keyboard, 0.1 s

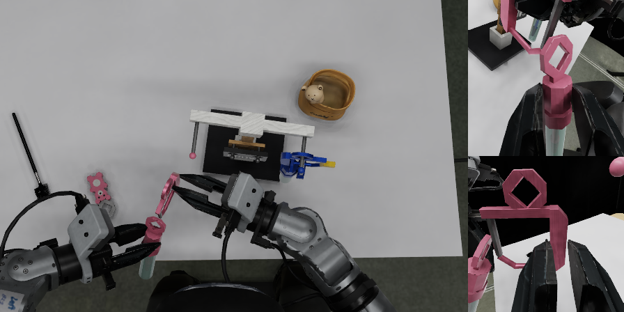R -71 842 117, -93 0 37, 37 13 92, 12. L -118 863 45, 86 41 31, 46 -36 -81, 22. Camera 1028, 0 98 18, 100 0 0

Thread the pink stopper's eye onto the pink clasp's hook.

R> x12 L> f1 w3 x22
